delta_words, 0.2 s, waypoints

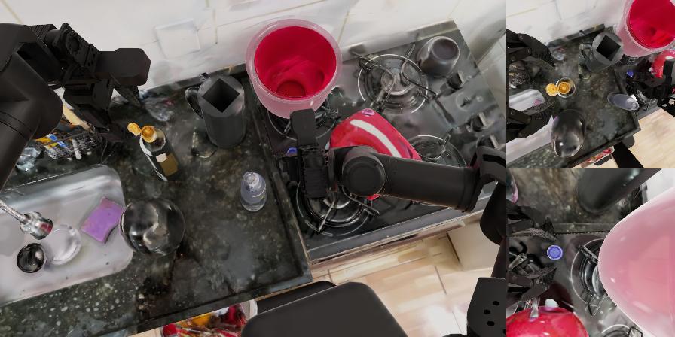R 102 1014 352, -8 88 47, 99 0 16, 51. L -233 765 337, 25 97 -3, -12 0 -99, 60. Camera 1170, 0 95 30, 100 0 0

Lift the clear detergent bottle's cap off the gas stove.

R left 1 down 4 away 2 tipaway 0 close 1 L left 1 near 1 tipaway 0 open 1
